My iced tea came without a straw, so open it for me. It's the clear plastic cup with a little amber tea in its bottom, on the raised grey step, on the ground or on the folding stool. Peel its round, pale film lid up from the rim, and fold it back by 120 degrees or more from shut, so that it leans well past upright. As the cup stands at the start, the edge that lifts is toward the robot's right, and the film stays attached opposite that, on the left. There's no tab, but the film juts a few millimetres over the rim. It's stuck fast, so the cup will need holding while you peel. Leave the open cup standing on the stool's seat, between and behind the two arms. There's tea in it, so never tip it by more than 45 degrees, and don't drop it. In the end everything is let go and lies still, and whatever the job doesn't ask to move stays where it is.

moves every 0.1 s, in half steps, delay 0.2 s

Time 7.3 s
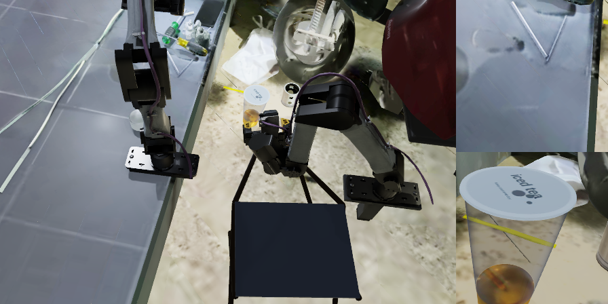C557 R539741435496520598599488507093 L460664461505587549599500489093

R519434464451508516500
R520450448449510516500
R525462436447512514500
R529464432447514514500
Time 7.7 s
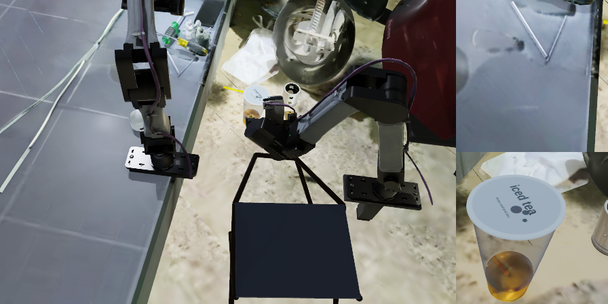C557 R540730430496540592599490509093 L460664461505587549599500489093

R529460430447516516500
R526458428449516518500
R524470424449518520500
R524482422449518520500
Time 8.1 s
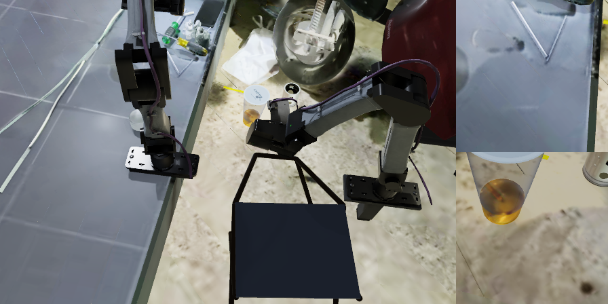C557 R544729419500563578599488510093 L460664461505587549599500489093

R512480447466516521500
R506482451468516523500
R500482454470516524500
R498482452470516526500
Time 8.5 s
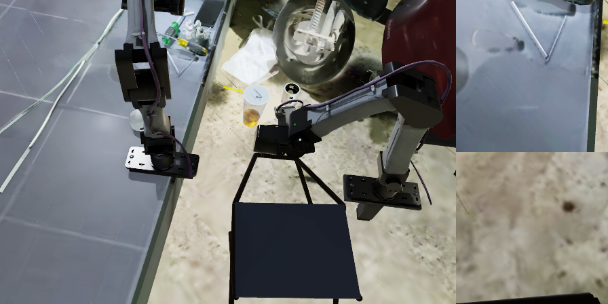C557 R550731407505579561599487509093 L460664461505587549599500489093

R493480468478514526500
R494480474482514524500
R496484476484514521500
R496484476486512521500
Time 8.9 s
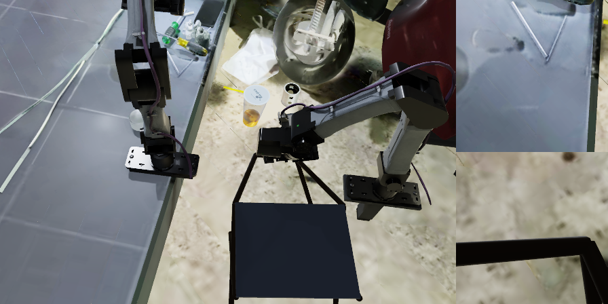C557 R552733400505586550599489508093 L460664461505587549599500489093

R494482480486512521500
R493478485488512521500
R491478487490512521500
R491478487490512521500
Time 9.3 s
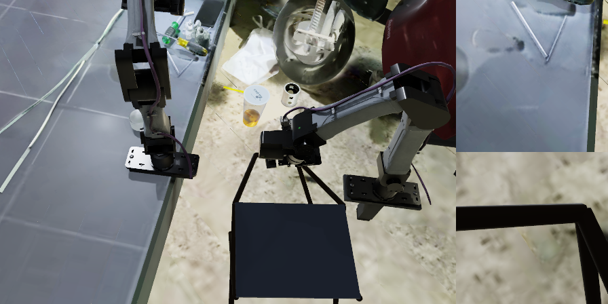C557 R553735396507590543599489508093 L460664461505587549599500489093

R491478487490512521500
R489478491492512521500
R488474497496512520500
R486474501498512520500
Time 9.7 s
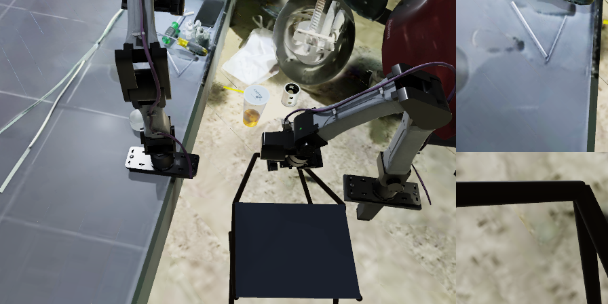C557 R555736393507592538599490507093 L460664461505587549599500489093

R484472503500512520500
R484472505500510520500
R484472505500510520500
R484476505499508518500
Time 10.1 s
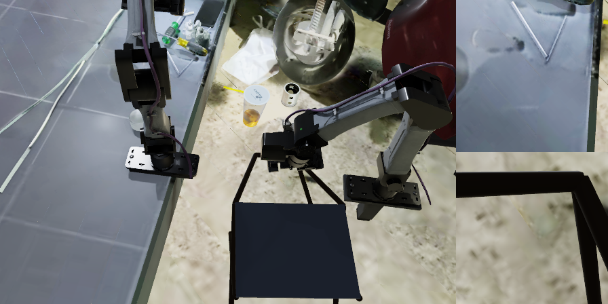C557 R555736392507593537599490506093 L460664461505587549599500489093

R488484505501508514500
R492494505501504508500
R494500502
R494500502
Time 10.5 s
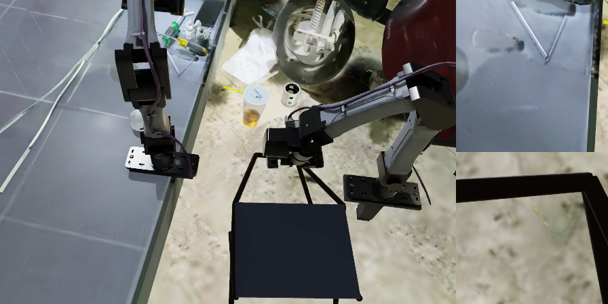C557 R553732392502593537600497504093 L460664461505587549599500489093

R492498503
R490498503
R492498503
R494500502
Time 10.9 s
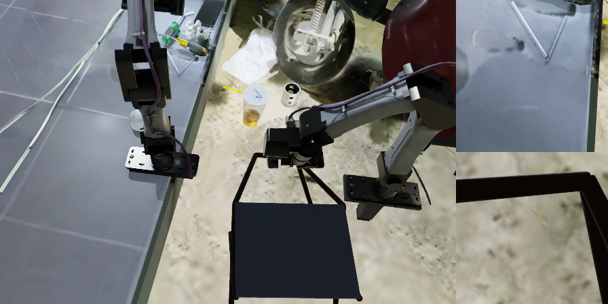C557 R554733392502593537600497503093 L460664461505587549599500489093

R496500502
hold
hold
hold
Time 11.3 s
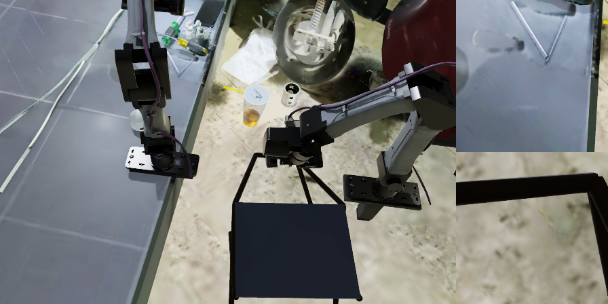C557 R553732392500593537600499503093 L460664461505587549599500489093

hold
R485516507500500498460
R467534513500498498460
R453550518500498498460
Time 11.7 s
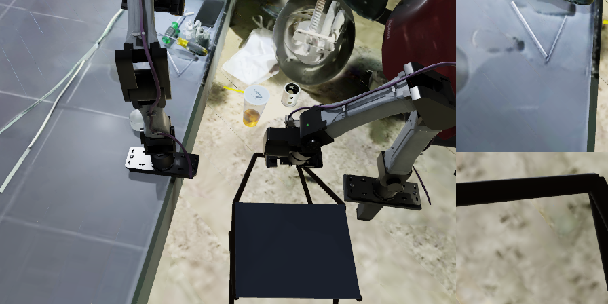C557 R552732392500593537600499503083 L460664461505587549599500489093

R439558519500496498460
R431554519500494502460
R429550520500492504476
R446556522500494504494
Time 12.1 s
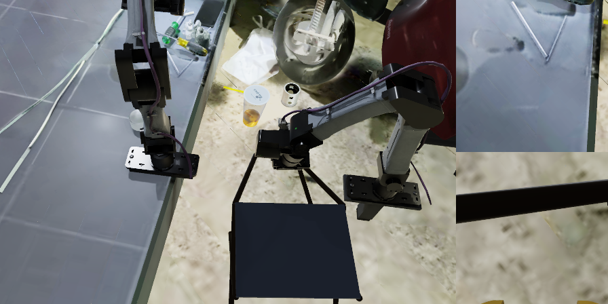C557 R549740395503593537600497501015 L460664461505587549599500489093

R460562523500494502500
R472556526
R478548528500494502500
R488532527500492500500
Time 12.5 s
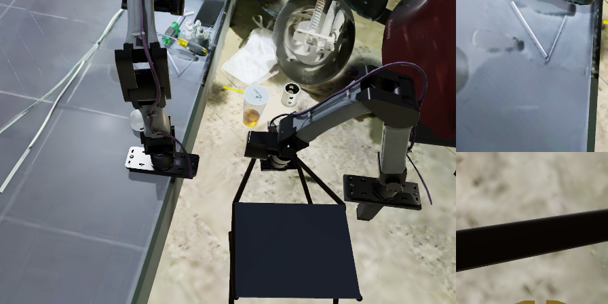C557 R543748398501593537600498502000 L460664461505587549599500489093

R498524524500492498500
R512522523500490496500
R520520525502492496500
R516516519502494496500
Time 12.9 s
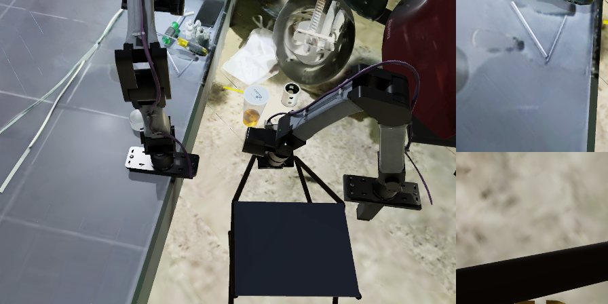C557 R542751402499593536600500503000 L460664461505587549599500489093

R509506517504494498500
R505502518504492500500
R510500519504494500500
R510496521504494502500
